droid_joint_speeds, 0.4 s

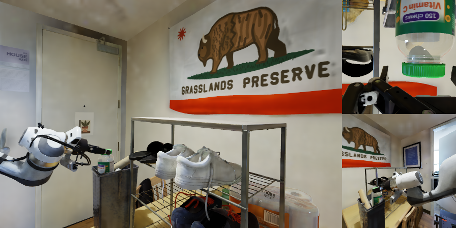R joints -65 -47 90 -133 -10 199 57, 600 366 454, 93 13 -33, -15 99 -2, 88. Camera 279 -504 662, 66 75 -1, 75 -66 2

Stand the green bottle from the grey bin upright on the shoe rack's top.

[-0.14, -0.01, 0.10, 0.09, 0.01, 0.01, 0.00, 0.00]
